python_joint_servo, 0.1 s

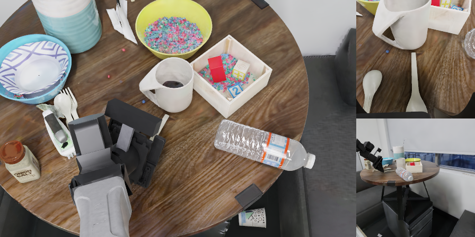R joints 13 115 70 -6 31 33, 467 41 21, 64 -38 -67, -52 -86 -1, 56. Camera 147 -11 761, 48 -4 -87, -7 -100 0
arm.servo_j([0.231, 2.007, 1.217, -0.100, 0.544, 0.580])
arm.gripper.move(0.056)

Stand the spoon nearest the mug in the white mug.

arm.servo_j([0.226, 2.020, 1.216, -0.090, 0.515, 0.549])
arm.gripper.move(0.055)
